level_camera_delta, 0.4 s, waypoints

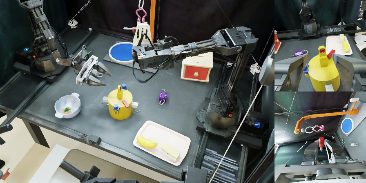R 8 563 851, -2 12 99, -6 99 -12, 16. L -134 762 775, 91 20 -36, -39 11 -91, 49. Camera 948, 0 74 68, 100 0 0

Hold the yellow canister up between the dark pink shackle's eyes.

R500500500500500500484 L509543485490483516501
